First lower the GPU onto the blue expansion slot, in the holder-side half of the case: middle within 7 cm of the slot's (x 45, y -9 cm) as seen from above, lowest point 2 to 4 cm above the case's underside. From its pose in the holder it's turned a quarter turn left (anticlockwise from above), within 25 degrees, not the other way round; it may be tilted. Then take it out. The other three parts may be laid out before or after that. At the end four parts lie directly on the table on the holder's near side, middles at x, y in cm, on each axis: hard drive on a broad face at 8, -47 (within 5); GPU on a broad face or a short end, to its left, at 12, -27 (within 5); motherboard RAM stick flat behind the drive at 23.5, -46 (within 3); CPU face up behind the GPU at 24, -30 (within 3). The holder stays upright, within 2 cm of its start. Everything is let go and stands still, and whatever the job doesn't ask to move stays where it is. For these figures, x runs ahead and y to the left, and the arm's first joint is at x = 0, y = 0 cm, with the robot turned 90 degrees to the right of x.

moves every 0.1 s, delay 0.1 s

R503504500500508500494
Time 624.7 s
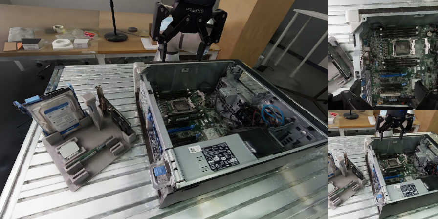C546 R516541329500600502598500522087

R506509501500516500494
R512517502500529500483
R515521502500536500489
R518525502499542501477
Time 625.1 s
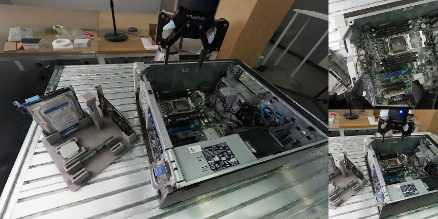C546 R519546330500600502600500491071

R518525502499543501488
R519526502499544501476
R518526502500545500488
R518529502500544500477
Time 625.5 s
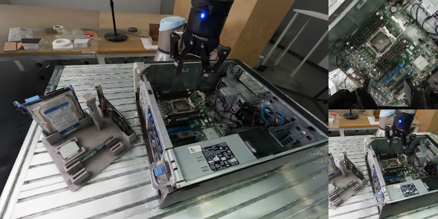C546 R526555331500600501580500440046

R518532503500543500488
R517540503500540500480
R515547502500537500490
R510544501500524500489
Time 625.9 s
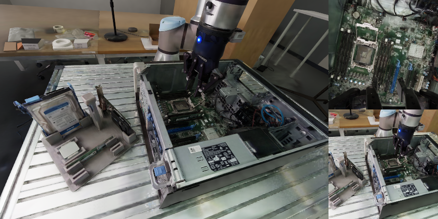C546 R531568331500600500539500408025

R506537501500513501500
R502520501500503501500
R501509501
hold
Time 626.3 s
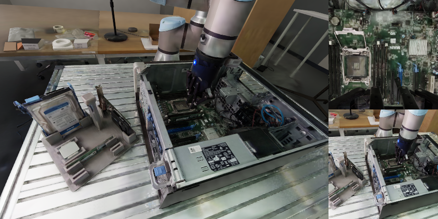C546 R533578331500600500529500404024

hold
R500512501
R501523501
R501533501
R501534500
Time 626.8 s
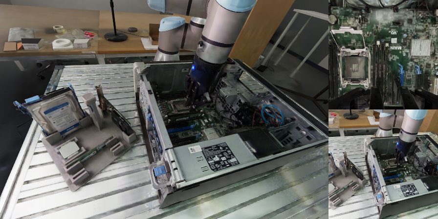C546 R533584332500600500529500404024

R500530500
R500525500
R500513500
R500506500
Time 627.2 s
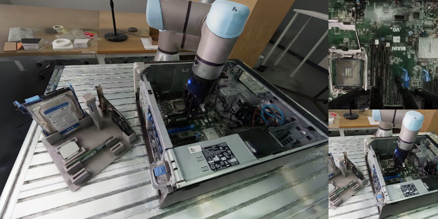C546 R533594332500600500529500404024

hold
hold
R500500500500500500476
R500501500500500500476
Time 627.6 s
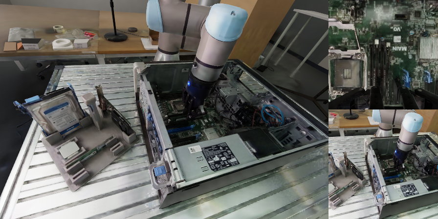C546 R533594332500600500529500404023

R500501500500500500477
R500501500500500500493
hold
hold
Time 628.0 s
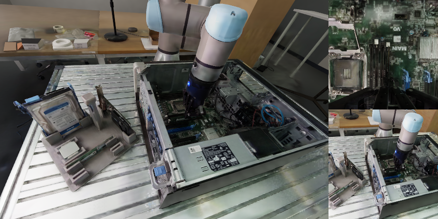C546 R533594332500600500529500404002

R500495501
R500490501
R500483500
R500481499
R500476499
R500473499
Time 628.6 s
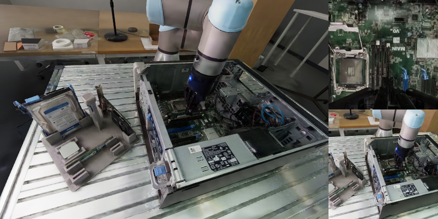C546 R533587332500600501529501404002

R500481499
R500491499
hold
hold
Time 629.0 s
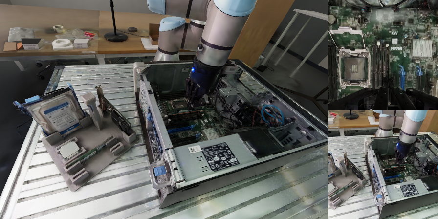C546 R533583332500600501529501404002

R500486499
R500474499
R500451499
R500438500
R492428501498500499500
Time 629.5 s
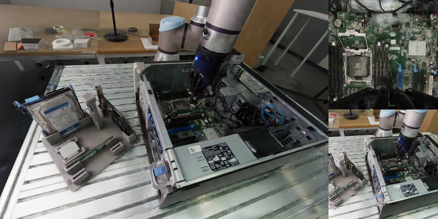C546 R533568332500600501529501404000

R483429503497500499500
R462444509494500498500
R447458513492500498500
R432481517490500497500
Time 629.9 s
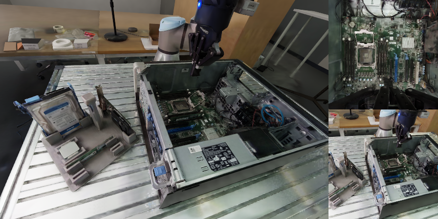C546 R522547334501600494529494405000

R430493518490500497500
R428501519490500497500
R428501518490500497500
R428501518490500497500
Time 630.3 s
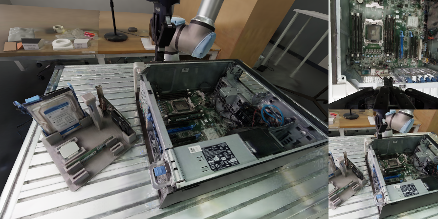C546 R496545341505598482529481406000

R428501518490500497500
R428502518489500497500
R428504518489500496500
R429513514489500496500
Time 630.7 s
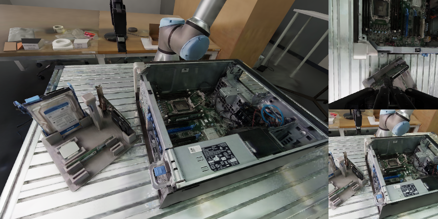C546 R469546347509595469528467410000

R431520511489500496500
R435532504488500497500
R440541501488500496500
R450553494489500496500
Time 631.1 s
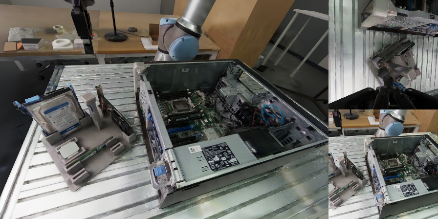C546 R446556350513589455526453415000

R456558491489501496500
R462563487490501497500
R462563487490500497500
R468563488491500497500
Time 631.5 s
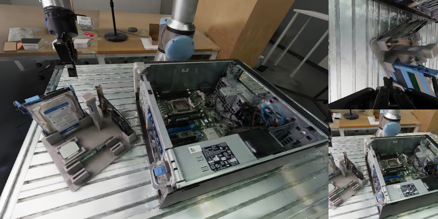C546 R430578345517581444524442422000

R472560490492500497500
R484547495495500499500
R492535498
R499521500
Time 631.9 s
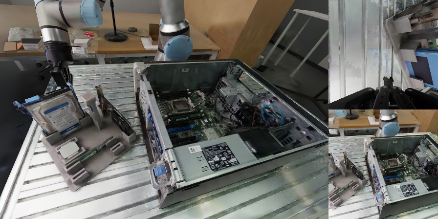C546 R423596343518577439523436427000

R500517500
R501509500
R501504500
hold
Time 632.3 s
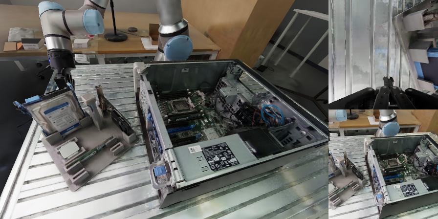C546 R423600343518577439523436427000

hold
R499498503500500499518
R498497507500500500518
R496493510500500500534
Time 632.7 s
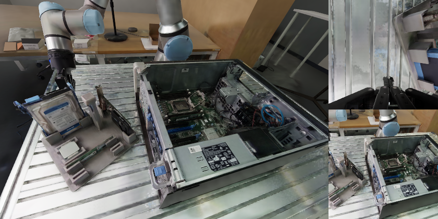C546 R423600344519577439522436427013

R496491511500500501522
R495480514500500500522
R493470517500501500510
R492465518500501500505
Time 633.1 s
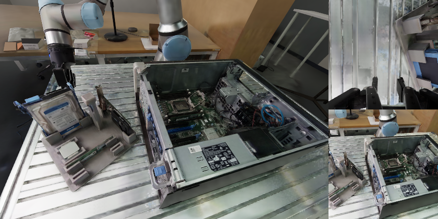C546 R422594349519577439522436427040

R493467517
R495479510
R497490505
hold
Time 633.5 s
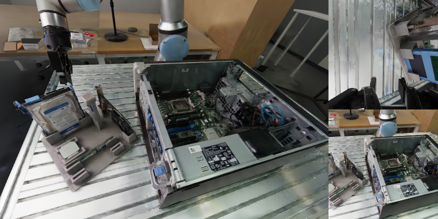C546 R420586353519576438522436427040

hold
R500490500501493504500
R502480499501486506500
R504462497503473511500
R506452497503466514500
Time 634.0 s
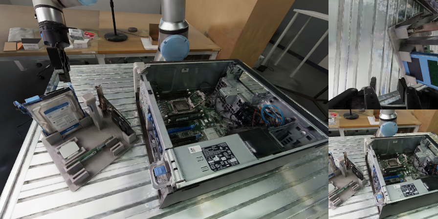C546 R421580353523579443536438430040

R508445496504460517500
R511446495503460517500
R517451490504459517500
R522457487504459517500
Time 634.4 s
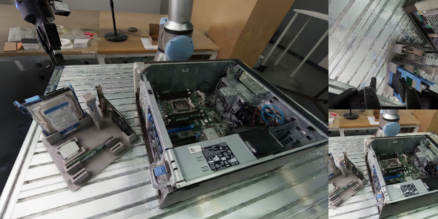C546 R425560351530587461578454458040

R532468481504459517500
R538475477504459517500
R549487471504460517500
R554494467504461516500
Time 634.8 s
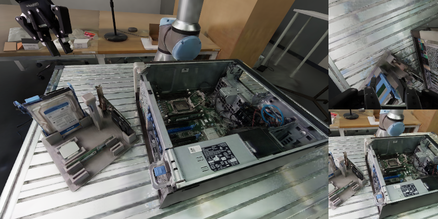C546 R438551343526595481597474502040

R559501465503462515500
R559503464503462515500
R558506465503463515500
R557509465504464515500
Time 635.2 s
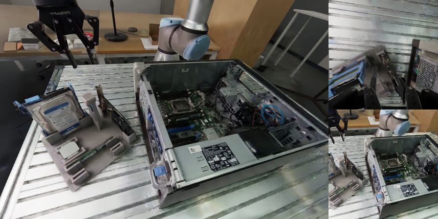C546 R459552330513599495588491547040

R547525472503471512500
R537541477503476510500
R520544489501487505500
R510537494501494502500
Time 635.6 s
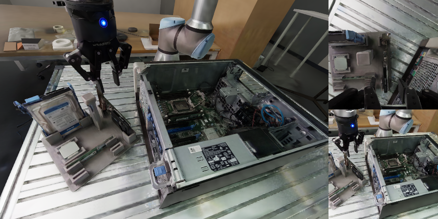C546 R474563321500600500569500573040

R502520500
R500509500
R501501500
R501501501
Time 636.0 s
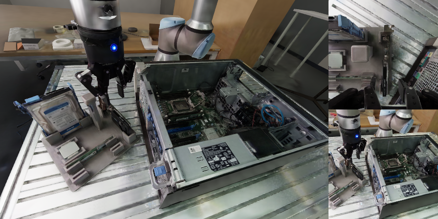C546 R474569321500600500569500573040

R500511501
R499522501
R498535500500499500500
R498540500
R498536501
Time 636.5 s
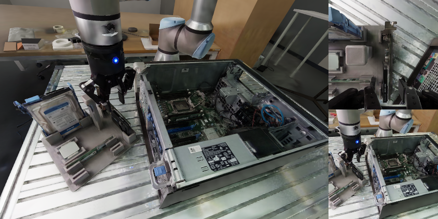C546 R474578321500600500568500573040

R499529501
R499523501
R500522500
R500514500
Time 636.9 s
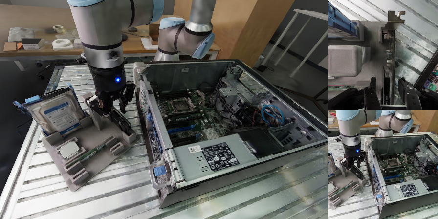C546 R473588321500600500568500573040

R500506500
hold
hold
R500501500500500500460
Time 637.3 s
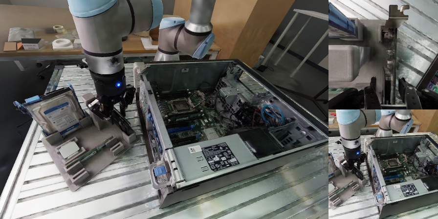C546 R473589321500600500568500573040

R500502500500500500460
R500502500500500500461
R500501501500500500477
R500500501500500500484
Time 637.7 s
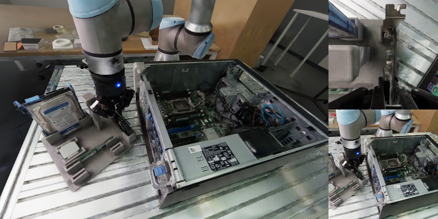C546 R473590321500600500568500573016

R500500501500500500484
R500491501500500500484
R500482501
R500470499
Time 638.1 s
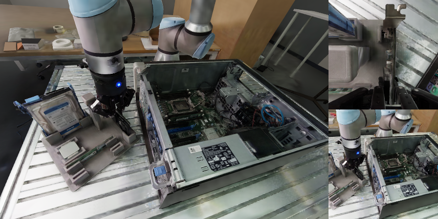C546 R474587321500600500568500573016

R499465498
R499462498
R499463499
R499476499
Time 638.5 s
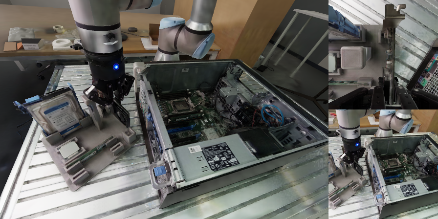C546 R474575321500600500568500573016

R500489499
hold
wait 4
R500487499
R499475499
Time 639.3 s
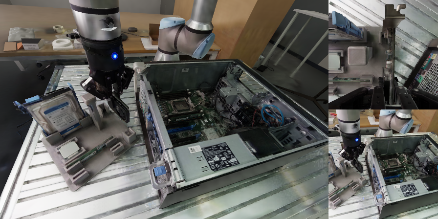C546 R474572321500600500568500573016

R499452499
R500440500
R507430500500495500490
R515432500500491500490
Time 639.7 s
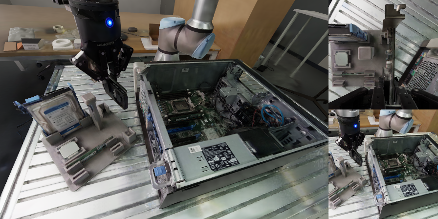C546 R474552321500600500567500574016

R538449501500476500490
R555466501500466500490
R570487502500456500490
R571495502500456500490
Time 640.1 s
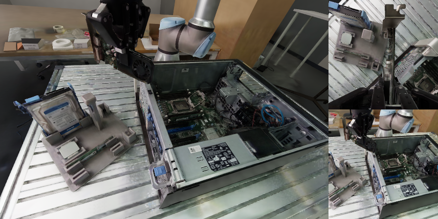C546 R491537321500600500535500594016

R574501503500454500490
R574501503500455500490
R573504503501455500490
R572507503501456500490
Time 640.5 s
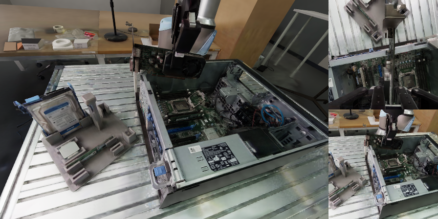C546 R518537322500600500479500598016

R556529502501465500490
R540549502500475500490
R518568501500488500490
R508572501500495500490
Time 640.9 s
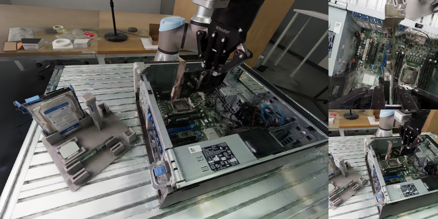C546 R535552322500600500445500584016

R500573501
R500570501
R500555501
R500542501
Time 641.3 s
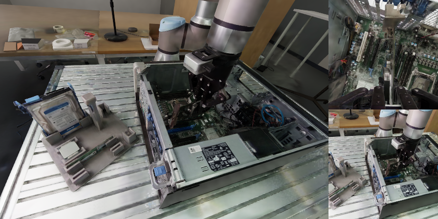C546 R535576322500600499445500584016

R499526501
R499520501
R499512501
R500510501
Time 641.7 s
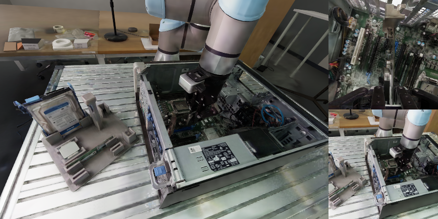C546 R535584322500600499445500584016

R500506501
R500504501
hold
hold
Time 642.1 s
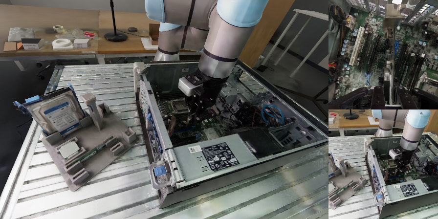C546 R535585322500600500445500584016

hold
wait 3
R500491500
R500481500
R499461499
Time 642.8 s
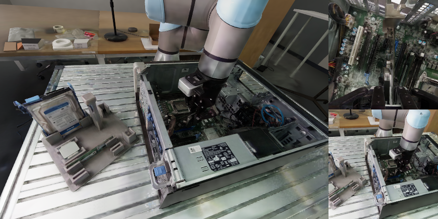C546 R535583323500600500445500584016

R499449499
R499434498
R500429499
R496426502500503500490
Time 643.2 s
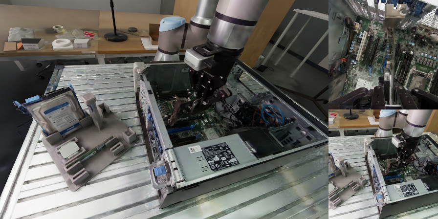C546 R535562323500600500445500584016

R492427506501505500490
R474441519503516499490
R461454530505524498490
R448478541507533497490
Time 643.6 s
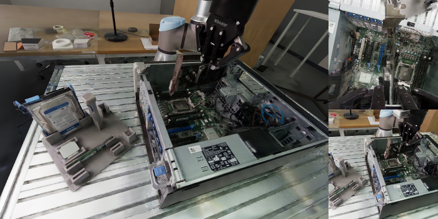C546 R527541329501600504460496592016

R446489543508535497490
R443500546509537497490
R444500546509536498490
R444501546508536498490
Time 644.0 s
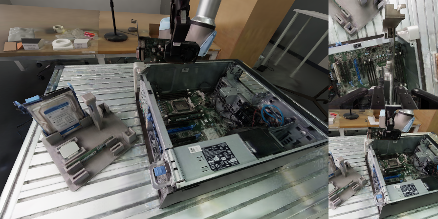C546 R507538345509599513504487599016

R445501546508536498490
R444501546508536497490
R444501546509536497490
R444501546509536497490
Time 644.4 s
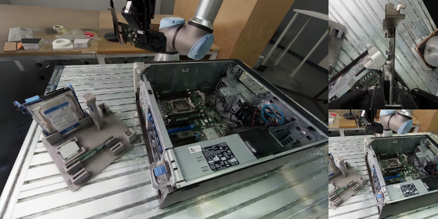C546 R486539361519597517546476585016

R445501546509537498490
R446507545510536496490
R447513544511536494490
R460533537513530486490
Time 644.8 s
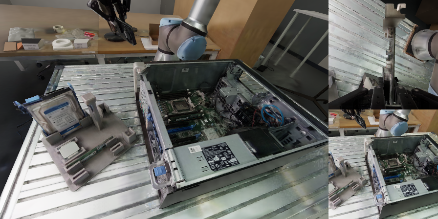C546 R467542378532593517577463552016

R471548531513525481490
R491564518512514476490
R502568511511508475490
R510571504510504474490
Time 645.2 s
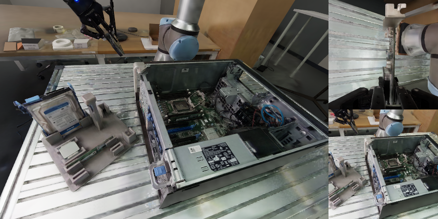C546 R461562386560577521572437527016

R510570503509504474490
R508566503508503478490
R507562502507503481490
R503546501504502489490
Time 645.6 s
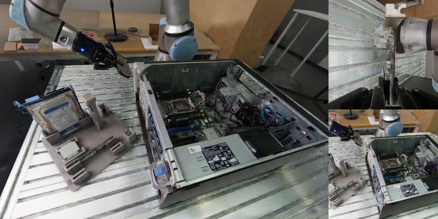C546 R464587387580554525552416516016

R501533500502501495490
R499519500
R500516500
R500508500
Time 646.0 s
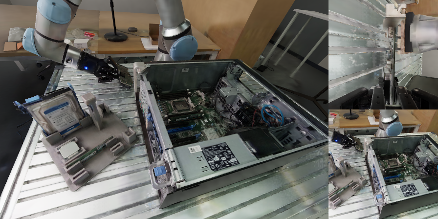C546 R465597387583550525548413514016

R500503500
hold
hold
R499499500499500503514
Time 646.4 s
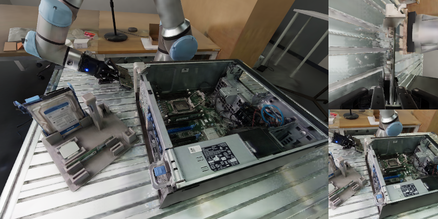C546 R465598387583550525548413514016

R498499500498500506500
R496499499497500508515
R495499499497500509508
R490500497497500510512
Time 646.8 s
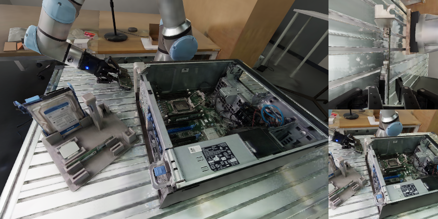C546 R464597387578557524555418517030

R487500496496500512511
R480497494496500511511
R477494493496500511500
R476477493498500507500
